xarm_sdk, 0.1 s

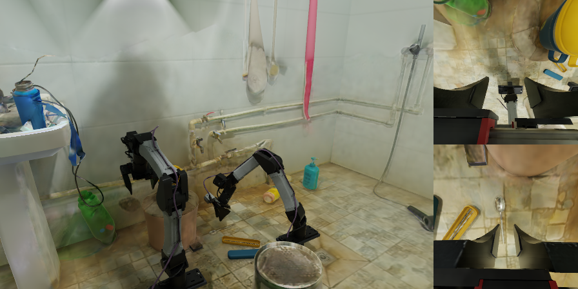R 362 -70 78, 3 56 -83, 100 3 6, 32. L 274 353 402, 46 -1 -89, 0 -100 1, 87. Camera -817 584 958, 83 -45 -32, -48 -88 0
right.set_servo_cartesian([361.7, -69.8, 77.9, 175.8, -33.8, 94.0])
right.set_gripper_position(317)
left.set_servo_cartesian([273.7, 353.2, 401.6, 179.2, -27.2, 0.4])
left.set_gripper_position(850)

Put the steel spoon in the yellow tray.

right.set_servo_cartesian([348.8, -71.0, 67.3, 179.7, -33.7, 94.3])
right.set_gripper_position(325)
left.set_servo_cartesian([273.6, 353.2, 401.7, 179.2, -27.2, 0.4])
